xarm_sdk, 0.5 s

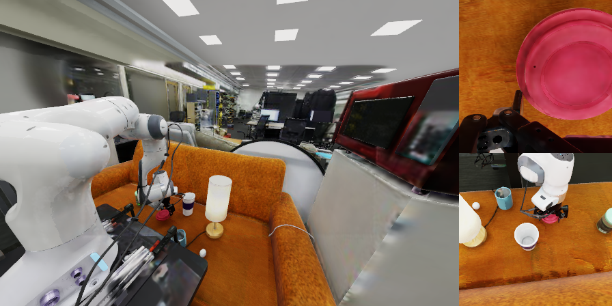R 450 204 43, 6 -3 -100, 7 100 -2, 86. Camera -65 -427 817, 87 33 -35, 39 -92 10
arm.set_servo_cartesian([449.8, 204.3, 42.7, -178.6, 3.5, 176.1])
arm.set_gripper_position(835)

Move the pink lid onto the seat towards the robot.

arm.set_servo_cartesian([389.0, 270.9, 45.3, -181.5, -1.0, 201.7])
arm.set_gripper_position(454)
